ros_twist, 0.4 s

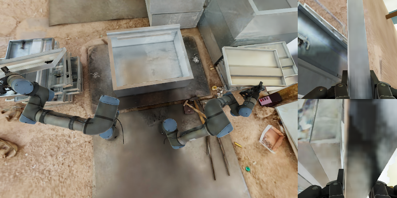R 239 -1033 424, 75 -66 4, -10 -5 99, 30. L 382 780 586, 53 72 -45, 54 11 83, 30. Camera -109 -14 1374, 30 -9 -95, -11 -99 5

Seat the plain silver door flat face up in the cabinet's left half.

right_twist: {linear: {x: 0.000, y: 0.000, z: 0.000}, angular: {x: 0.00, y: 0.00, z: 0.00}}
right_gripper: {position: 0.000}
left_twist: {linear: {x: 0.158, y: 0.004, z: 0.196}, angular: {x: -0.09, y: 0.80, z: -0.05}}
left_gripper: {position: 0.000}
